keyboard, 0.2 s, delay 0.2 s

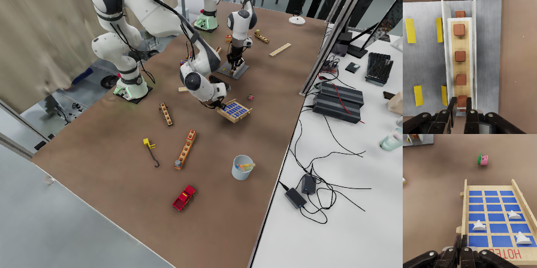R 95 746 722, 40 82 42, 74 -1 -67, 5. L 222 797 1140, -3 100 -3, 82 1 -58, 17. Camera 850, -1 82 58, 100 1 0

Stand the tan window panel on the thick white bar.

R> r9 w2 k1 q1 x5 L> r11 z32
